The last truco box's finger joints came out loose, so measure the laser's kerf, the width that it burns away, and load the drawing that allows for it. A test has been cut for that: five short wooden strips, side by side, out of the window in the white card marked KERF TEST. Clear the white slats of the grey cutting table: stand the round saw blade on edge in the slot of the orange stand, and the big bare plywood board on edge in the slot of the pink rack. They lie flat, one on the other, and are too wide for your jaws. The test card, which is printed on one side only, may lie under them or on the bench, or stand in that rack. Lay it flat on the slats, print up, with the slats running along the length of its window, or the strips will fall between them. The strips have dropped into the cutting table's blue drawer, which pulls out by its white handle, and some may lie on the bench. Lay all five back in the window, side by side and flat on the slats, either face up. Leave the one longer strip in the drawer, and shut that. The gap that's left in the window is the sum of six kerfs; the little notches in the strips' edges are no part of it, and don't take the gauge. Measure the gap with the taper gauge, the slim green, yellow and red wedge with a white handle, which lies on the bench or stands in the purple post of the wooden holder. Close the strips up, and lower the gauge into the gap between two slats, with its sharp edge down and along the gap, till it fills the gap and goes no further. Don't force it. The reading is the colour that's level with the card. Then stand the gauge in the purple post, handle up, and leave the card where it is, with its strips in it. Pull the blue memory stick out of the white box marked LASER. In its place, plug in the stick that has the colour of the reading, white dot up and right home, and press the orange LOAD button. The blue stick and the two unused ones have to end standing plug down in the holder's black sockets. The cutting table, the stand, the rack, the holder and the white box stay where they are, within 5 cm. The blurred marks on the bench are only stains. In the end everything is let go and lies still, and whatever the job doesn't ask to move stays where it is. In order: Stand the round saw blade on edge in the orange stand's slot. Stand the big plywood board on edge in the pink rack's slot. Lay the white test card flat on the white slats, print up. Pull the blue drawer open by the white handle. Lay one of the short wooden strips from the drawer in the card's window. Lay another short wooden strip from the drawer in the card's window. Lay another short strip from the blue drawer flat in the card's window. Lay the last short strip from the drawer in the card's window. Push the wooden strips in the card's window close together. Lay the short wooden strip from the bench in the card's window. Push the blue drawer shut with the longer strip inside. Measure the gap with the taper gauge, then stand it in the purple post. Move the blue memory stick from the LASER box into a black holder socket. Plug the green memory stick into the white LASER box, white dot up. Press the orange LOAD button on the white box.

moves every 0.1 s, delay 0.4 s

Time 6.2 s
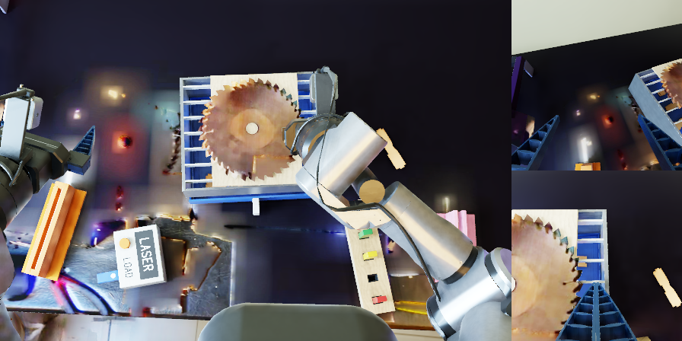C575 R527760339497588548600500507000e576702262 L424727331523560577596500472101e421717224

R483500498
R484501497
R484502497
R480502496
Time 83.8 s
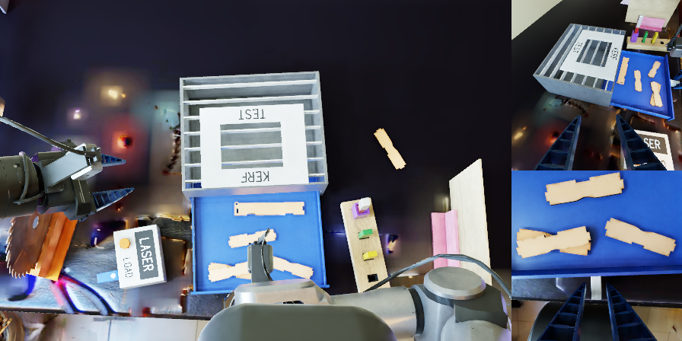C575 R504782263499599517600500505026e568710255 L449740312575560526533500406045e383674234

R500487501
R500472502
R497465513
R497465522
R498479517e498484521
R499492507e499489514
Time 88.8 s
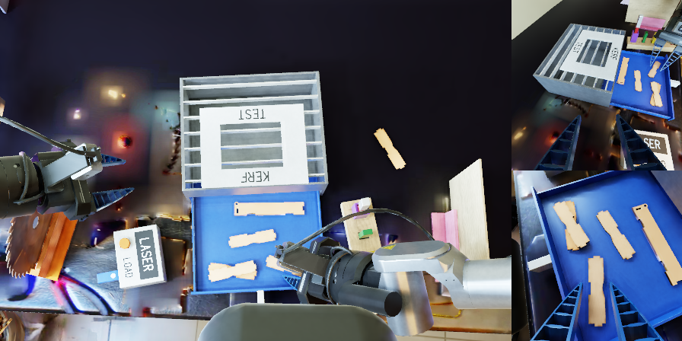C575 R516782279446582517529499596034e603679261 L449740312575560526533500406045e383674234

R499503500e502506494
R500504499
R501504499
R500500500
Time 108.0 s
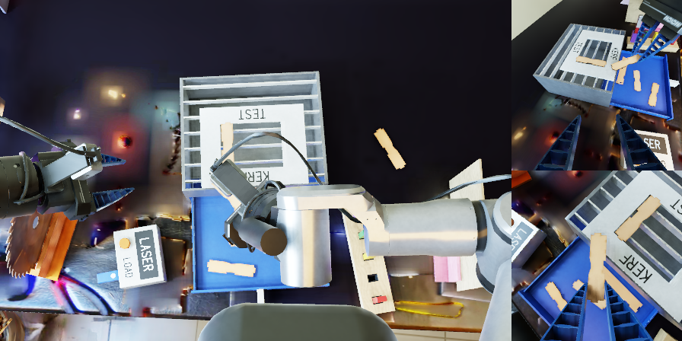C575 R495756303469590530569499572021e580681276 L449740312575560526533500406045e383674234

R498501521500519500500
R497500521500518500500
R497500519500516500500
R498500513500511500500
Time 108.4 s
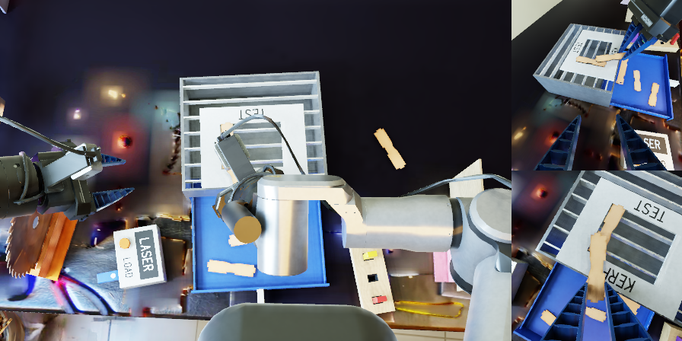C575 R495756312479590538587499550021e573684277 L449740312575560526533500406045e383674234

R498501510500509500500
R499502510500510500500
R499502508500509500500
R499501506500506500500
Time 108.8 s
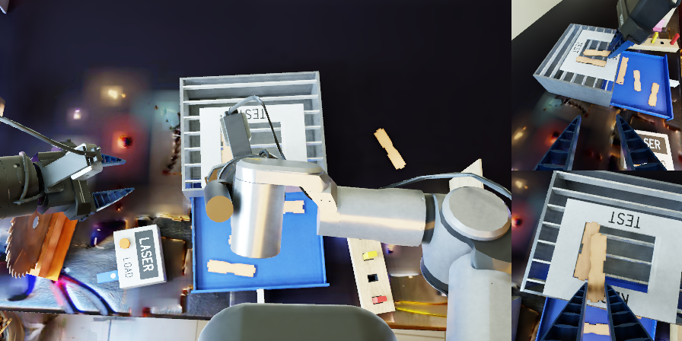C575 R495756320489590542596499527021e565686278 L449740312575560526533500406045e383674234

R499503503
R499505501
R499507500
R500509499
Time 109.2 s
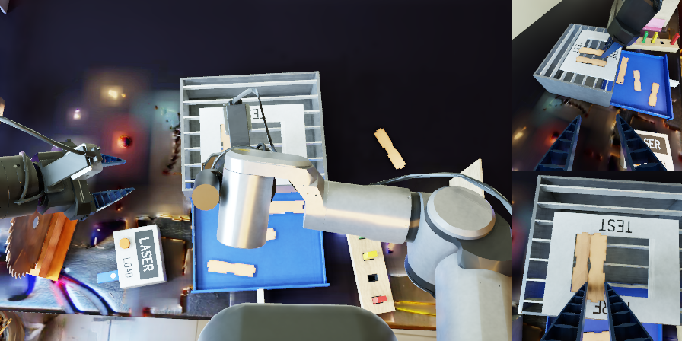C575 R495757324494590543599500514021e561686278 L449740312575560526533500406045e383674234

R501508499
R500505498
R500503498
R500503498
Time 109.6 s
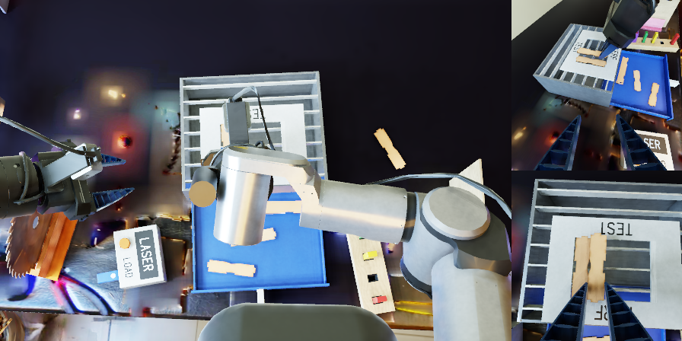C575 R494758325495590544599500513021e560687278 L449740312575560526533500406045e383674234

R500503498
R500502498
R500502498
R500502498
R500502498
R500502498
R500502498
R500502499
R500501499
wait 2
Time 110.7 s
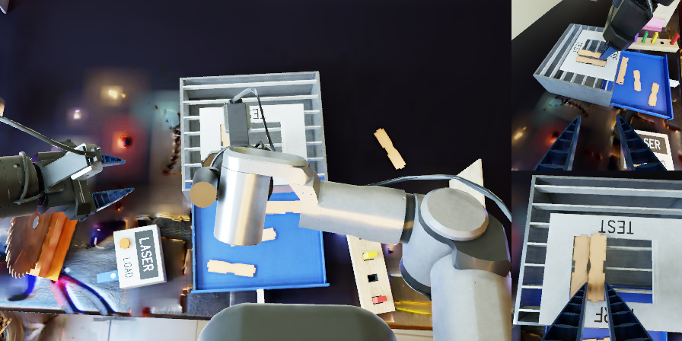C575 R494759325495590544599500513021e560687278 L449740312575560526533500406045e383674234

R501501499
R502501499
R502501499
R503501500
R502501500
R502501500
R502501500
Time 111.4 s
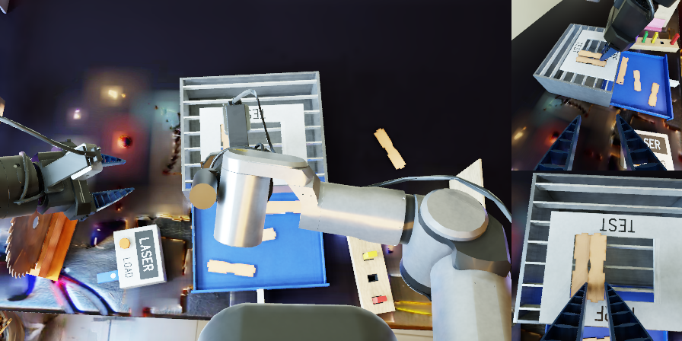C575 R494760324494590543599500513021e560687278 L449740312575560526533500406045e383674234

R502501501
R502501501
hold
hold
hold
hold
R502501500
R503501500500502499500
R502501500
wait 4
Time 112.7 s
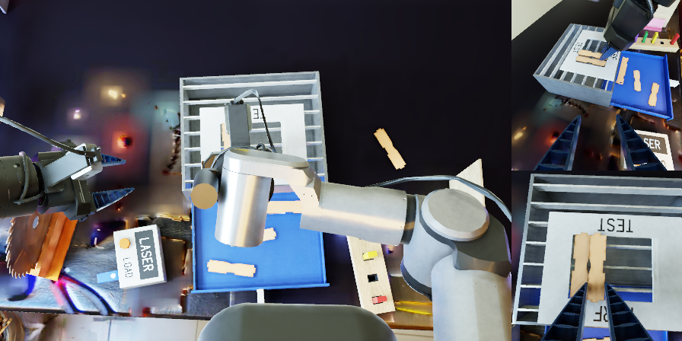C575 R495760325495590544599500512021e560687278 L449740312575560526533500406045e383674234

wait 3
R502500500500500500514
hold
hold
R498501498499500500492
R498501498499500500491
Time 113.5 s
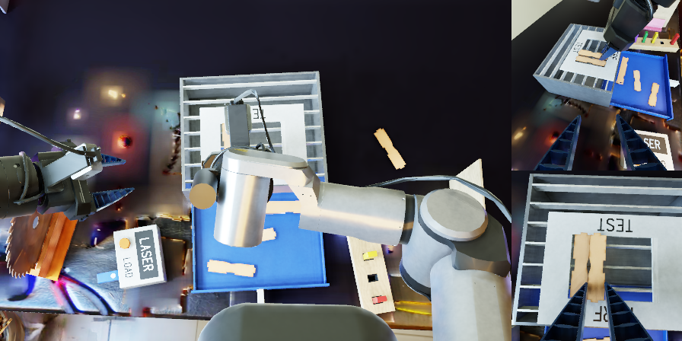C575 R495760325495590544599500512022e560688278 L449740312575560526533500406045e383674234

R499501498500500500494
hold
hold
hold
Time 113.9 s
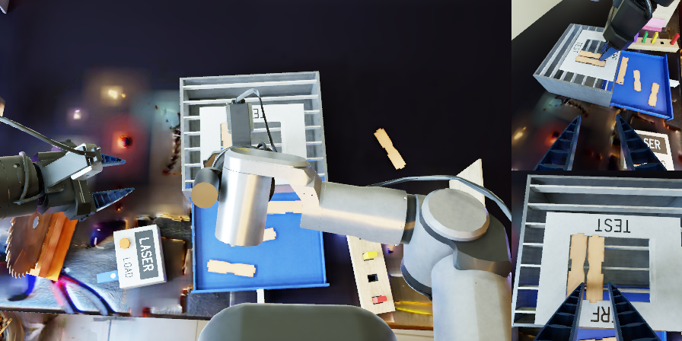C575 R495760325495590544599500512028e560687278 L449740312575560526533500406045e383674234

hold
hold
hold
hold
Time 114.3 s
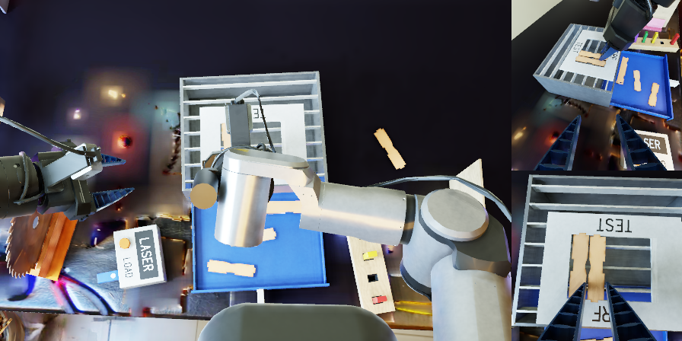C575 R495760325495590544599500512025e560687278 L449740312575560526533500406045e383674234

R500491497500496500500
R500482495500493500500
R497485488502487501510
R494491481503482502510
R496498476502480502506
R497498478502481502500
R497498477503481502500
R496498475503481502500
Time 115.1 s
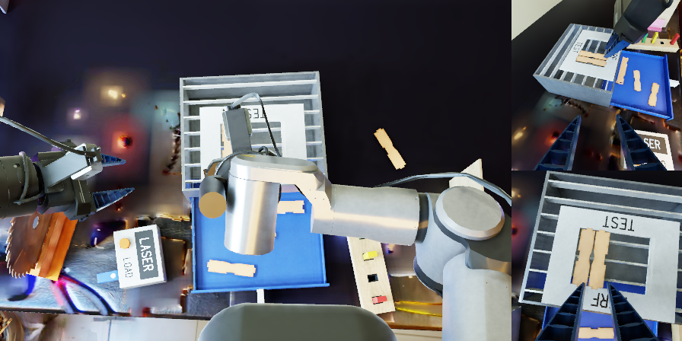C575 R495756320489590543597499525031e565686278 L449740312575560526533500406045e383674234

R496500473502481502500
R496502474502481502500
R496505474502481502500
R497507475502481502500
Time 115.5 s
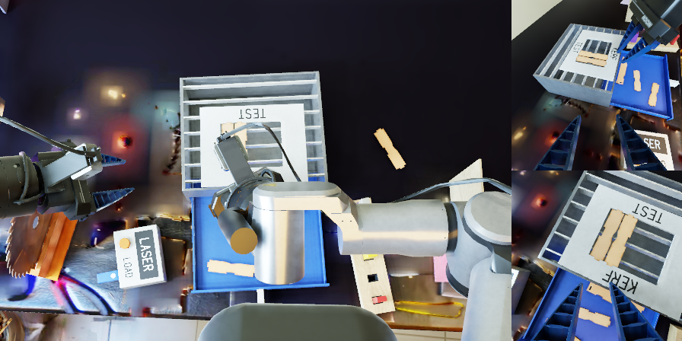C575 R494756310476588541586500551034e574685276 L449740312575560526533500406045e383674234

R497510477502481502500
R497512478501481502500
R497515479501481502500
R498517480501481503500
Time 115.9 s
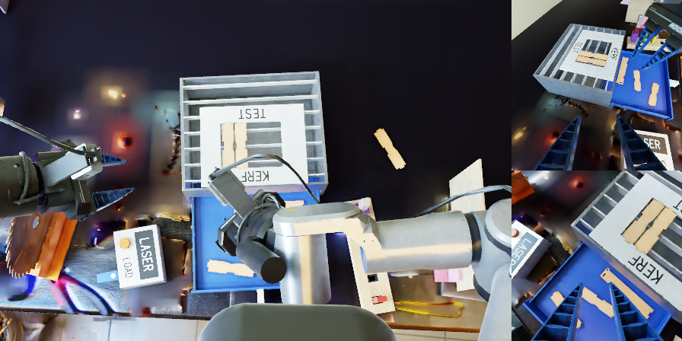C575 R492758299463586535568500573034e581685274 L449740312575560526533500406045e383674234

R499519481501481503500
R499519483501482502500
R499511491501490501500
R498508494501491501500
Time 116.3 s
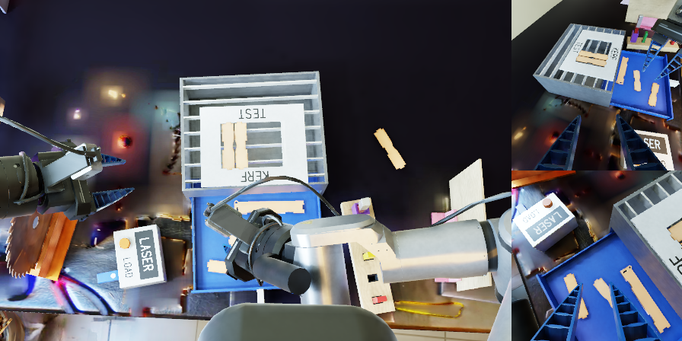C575 R490764289452584524545500589034e586684272 L449740312575560526533500406045e383674234

R496509492501489502500
R498510493501489501500
R497506496502492501500
R496504500502496501500
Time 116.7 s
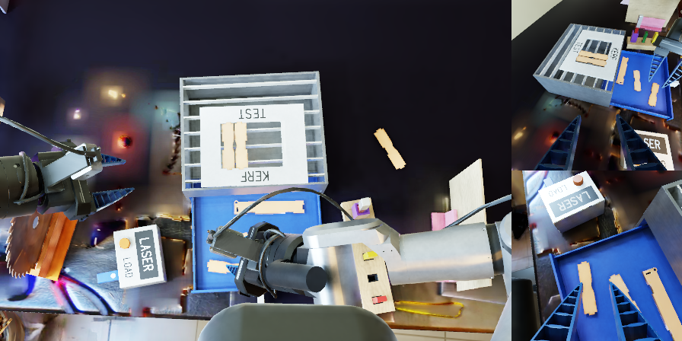C575 R490771282446583513525501597034e587684271 L449740312575560526533500406045e383674234

R496504500
R497505500
R497505500
R496504500
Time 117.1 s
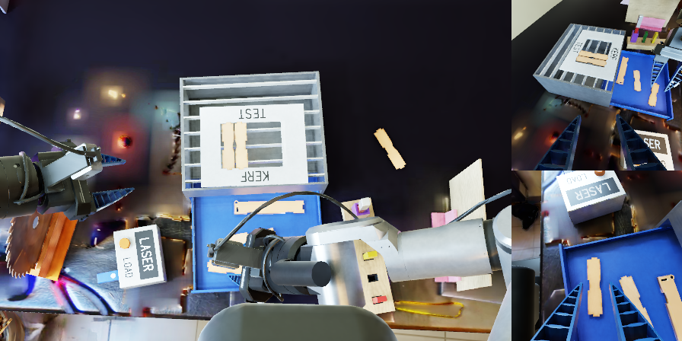C575 R490775279444583507513500599034e586683273 L449740312575560526533500406045e383674234

R496504500
R497503500
R497501501
R496499501
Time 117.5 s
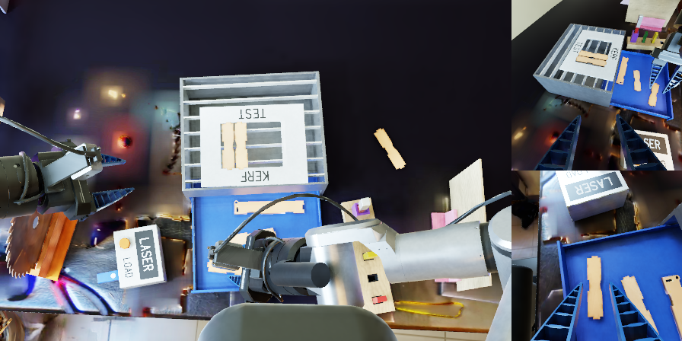C575 R490778279444583507513500599034e585684272 L449740312575560526533500406045e383674234

R496497501
R497497501
R497497501
R497497502
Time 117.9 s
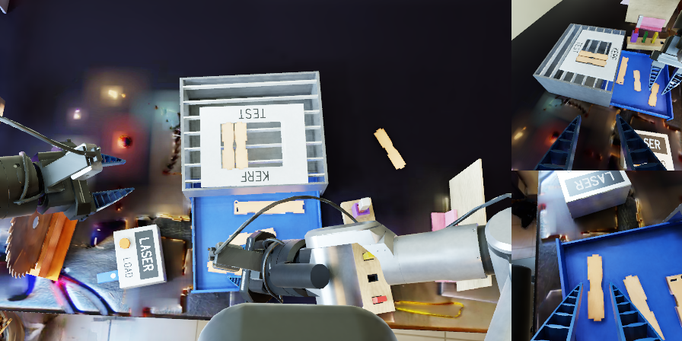C575 R490780278444583507512500599034e585686272 L449740312575560526533500406045e383674234

R497497502
R497497502
R497497502
R497497502
R497498502
R498498502
R498499501
R498499501
R499499501
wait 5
R499502501
R499505501
R500506500
R500505498
R501506497
R500507497
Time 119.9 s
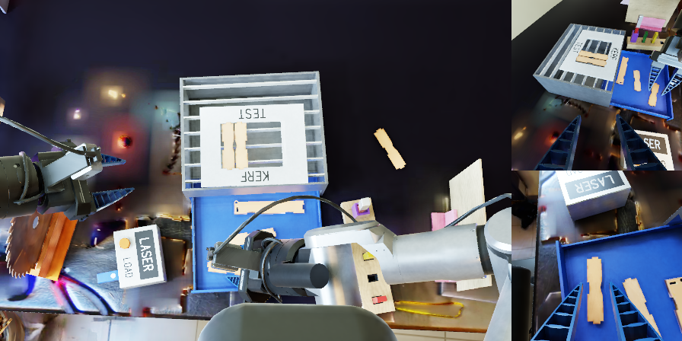C575 R490779279444582507512499599034e585686272 L449740312575560526533500406045e383674234

R501506498
R500504498
R501504498
R500505497
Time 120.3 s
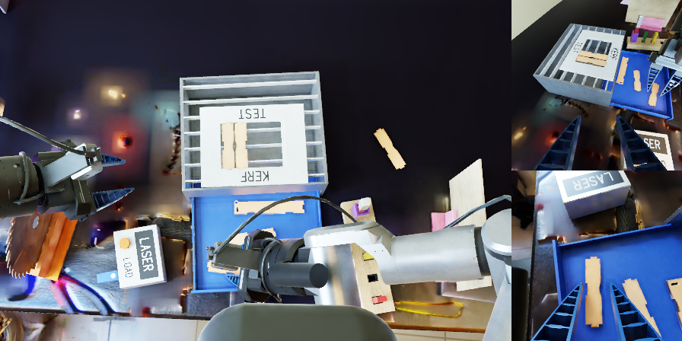C575 R489781279443582508512499599034e584687271 L449740312575560526533500406045e383674234

R501505497
R500504497499499500494
R500500500500500500494
R500500500500500500488
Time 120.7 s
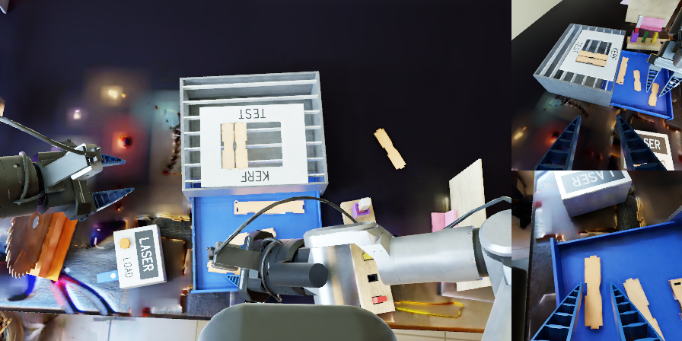C575 R489783279444582508512499599034e584688271 L449740312575560526533500406045e383674234

R500500499500500500488
R501501499500500500488
R501501499499500500489
R501501499499500500494
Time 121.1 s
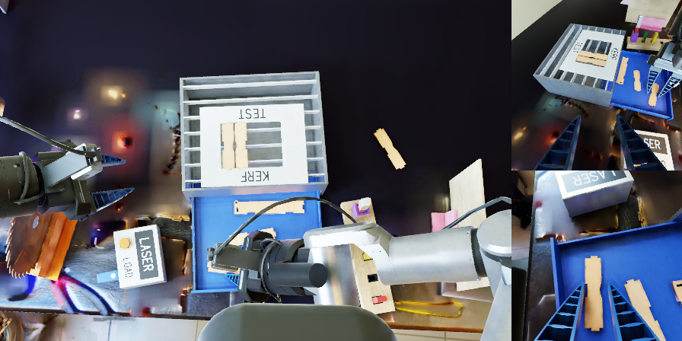C575 R489783279443582507512499599027e583688271 L449740312575560526533500406045e383674234

R502501500500500499494
R502488502500502499494
R502475504500504500504
R501469514501511501500
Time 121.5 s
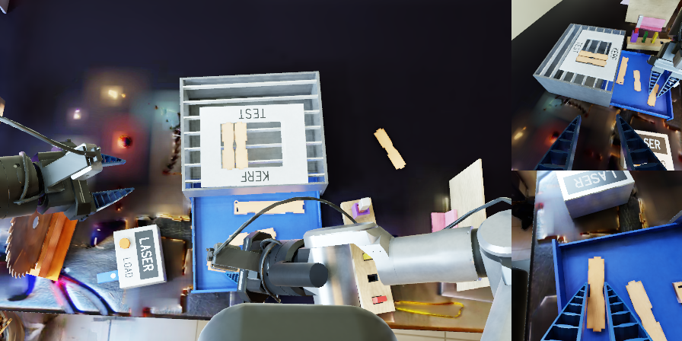C575 R489783279442581507512500599020e584688271 L449740312575560526533500406045e383674234

R503473520500517500500
R504475519499518500500
R504475519500518500500
R504476520500519500500
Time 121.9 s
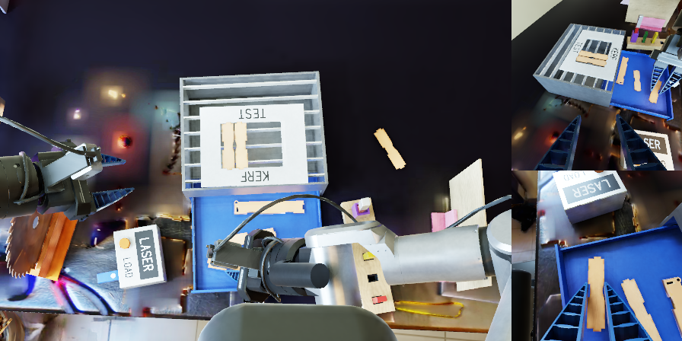C575 R489777280443582510517500599020e586686271 L449740312575560526533500406045e383674234

R503478519500519501500
R503481520500518501500
R502484518500518500500e492503503
R503486523500518500500e489502505
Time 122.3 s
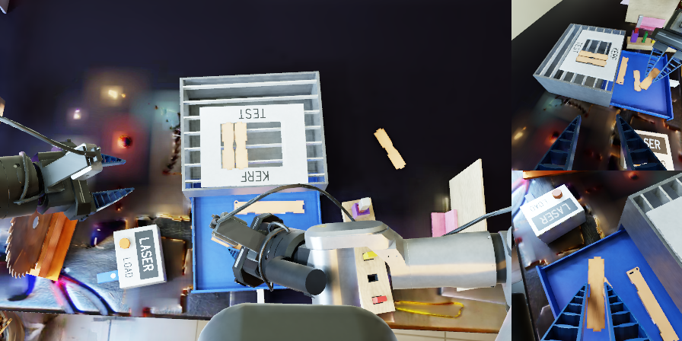C575 R491766289449582524542499591020e589687268 L449740312575560526533500406045e383674234

R502486527500517501500
R505491531500519500500
R504496529501519500500
R504499529501518500500
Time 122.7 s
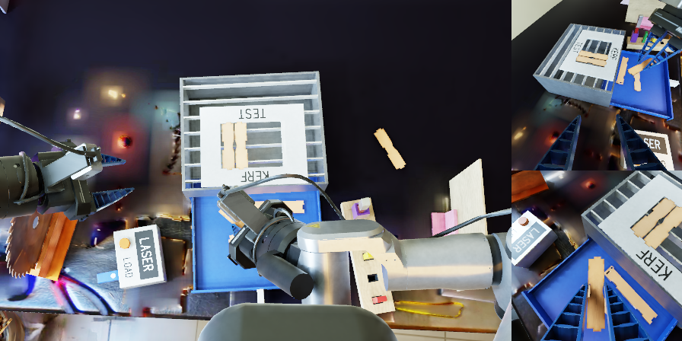C575 R494759298457582538565500576020e587689268 L449740312575560526533500406045e383674234

R505500528500518500500
R505500529500519500500
R504499530500519500500
R504499528500518500500
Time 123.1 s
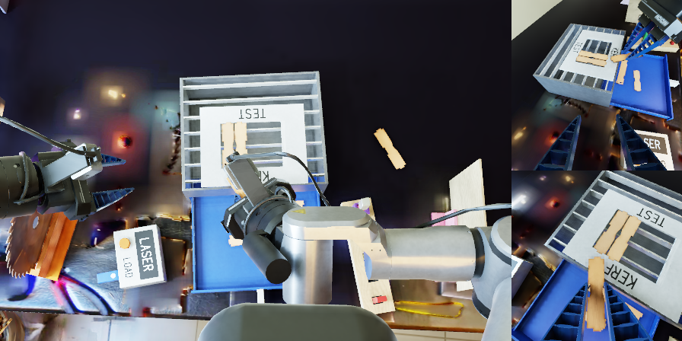C575 R496756310469582548583499555020e582691270 L449740312575560526533500406045e383674234

R504499525500516500500
R502499518500511500500
R502500515500509500500
R502501513500509500500
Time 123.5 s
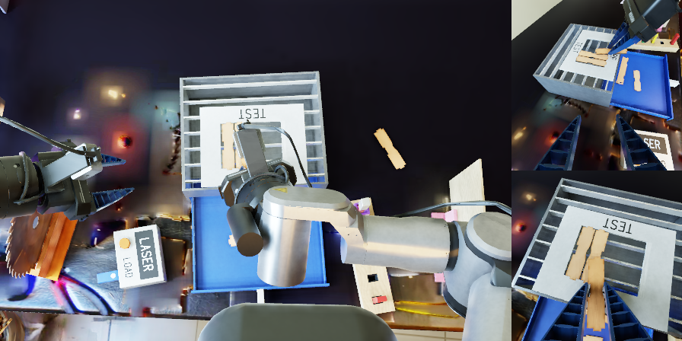C575 R499756322483582555595499531020e574693271 L449740312575560526533500406045e383674234

R502501511500508500500
R501501509500506500500
R501500506500504500500
R500502503
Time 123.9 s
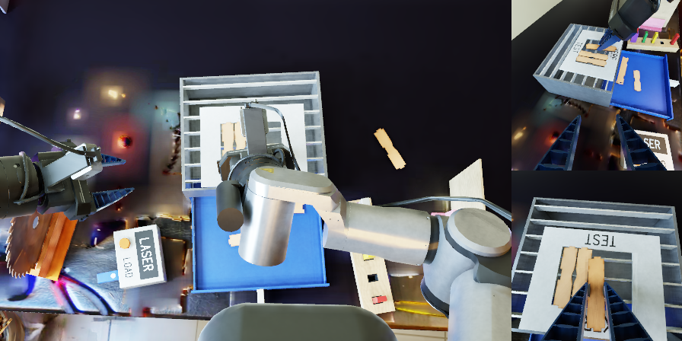C575 R500757329492582557599499515020e568693273 L449740312575560526533500406045e383674234

R499505501
R499506500
R500508499
R500507499
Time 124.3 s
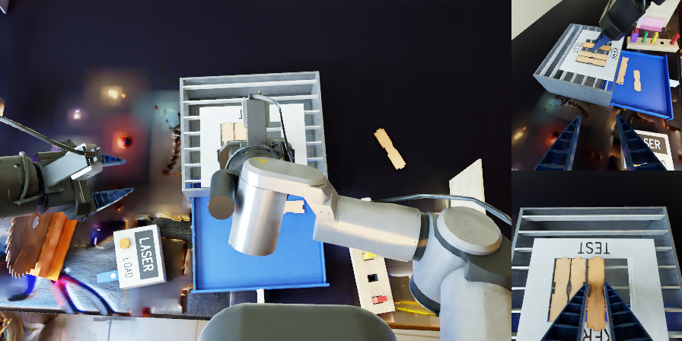C575 R501757332496582557600499507020e565694273 L449740312575560526533500406045e383674234

R500504498
R499502498
R500502498
R500502498
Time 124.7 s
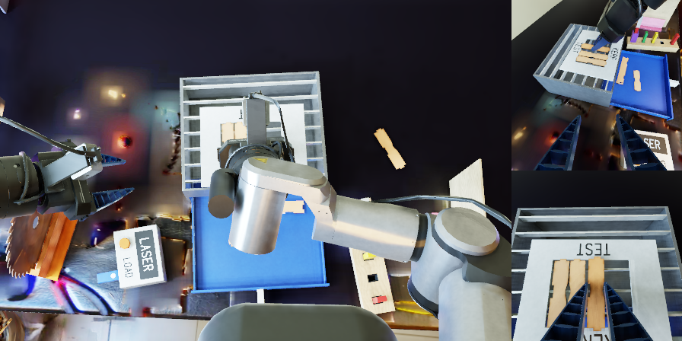C575 R501759333496582558600499507020e564694273 L449740312575560526533500406045e383674234

R500501498
hold
hold
hold
hold
hold
R499501500
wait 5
R498499500
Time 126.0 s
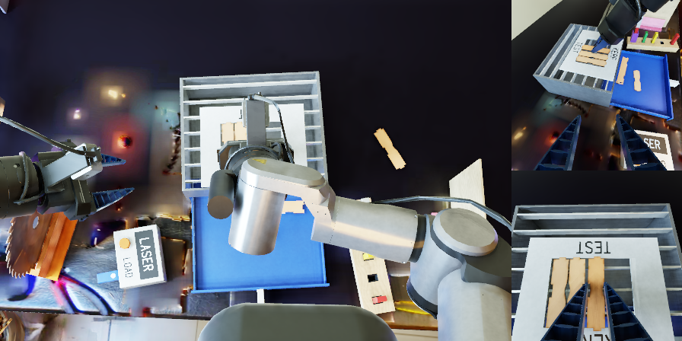C575 R501760333497582557600499507020e564694273 L449740312575560526533500406045e383674234

R498498501
R498498501
hold
hold
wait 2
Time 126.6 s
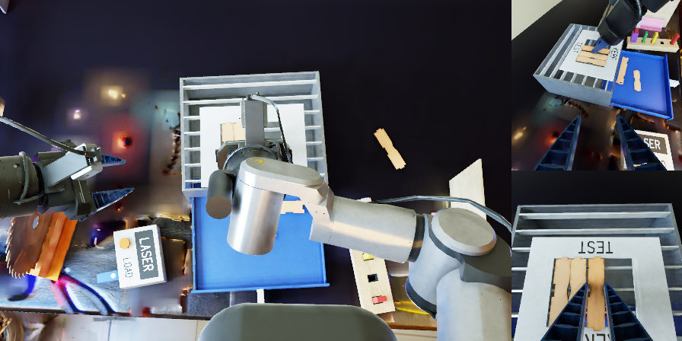C575 R500759333496582557600500507020e564694273 L449740312575560526533500406045e383674234

R501499501
R502498501
R502498501
R502499501
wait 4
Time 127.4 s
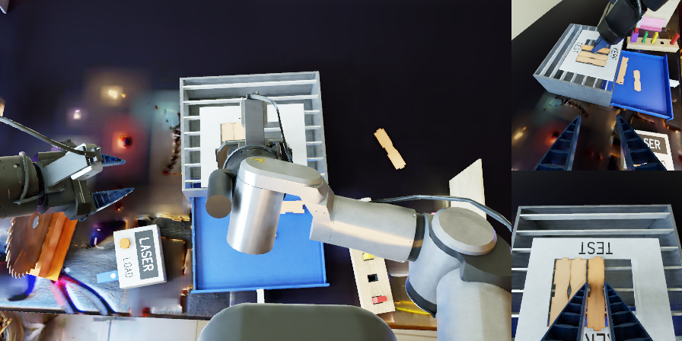C575 R500759333496582557600499507020e564694273 L449740312575560526533500406045e383674234

R500500500500500500514
R500500500500500500505
hold
hold
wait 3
